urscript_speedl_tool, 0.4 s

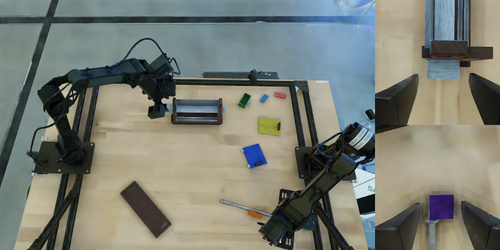R 340 1004 83, 24 97 -9, -27 -2 -96, 45. L -88 923 517, 37 93 -1, -2 -1 -100, 54. Camera 1023, 0 91 42, 100 0 0

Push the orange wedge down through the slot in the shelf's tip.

speedl(in_tool([0.000, -0.002, 0.006, -0.01, -0.01, 0.00]), a=5) # right
rq_move(123) # right
speedl(in_tool([0.000, 0.000, 0.000, 0.00, 0.00, 0.00]), a=5) # left
rq_move(82) # left
